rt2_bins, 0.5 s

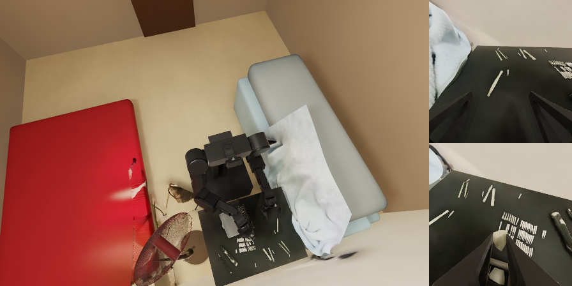R 512 12 86, 70 26 -66, 31 -95 -4, 24. L 440 224 53, 93 -1 -37, -1 -100 -1, 99. Camera 384 -202 1591, -37 11 -92, 30 96 0

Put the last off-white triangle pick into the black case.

0 91 140 131 134 110 134 202 128 128 128 128 128 128 3
